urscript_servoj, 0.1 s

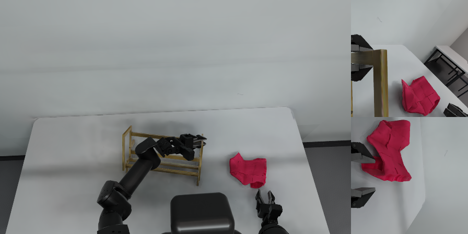R joints 45 -40 15 -95 -36 -32 -24, 255 -385 65, 92 -16 -36, -18 -98 -1, 44. L joints -36 18 -51 -66 -19 -24 -32, 501 -86 191, 25 -89 -39, -68 12 -72, 20. Camera 33 54 1348, 47 -1 -88, -4 -100 -1
servoj([0.7911, -0.6942, 0.2666, -1.6522, -0.6225, -0.5654, -0.4144]) # right
rq_move(149) # right
servoj([-0.6239, 0.3144, -0.8958, -1.1597, -0.3354, -0.4266, -0.5608]) # left
rq_move(208) # left

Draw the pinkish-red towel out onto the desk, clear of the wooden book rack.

servoj([0.8357, -0.6866, 0.2346, -1.6866, -0.6095, -0.5572, -0.4102]) # right
rq_move(147) # right
servoj([-0.6276, 0.3110, -0.9018, -1.1537, -0.3387, -0.4226, -0.5676]) # left
rq_move(255) # left
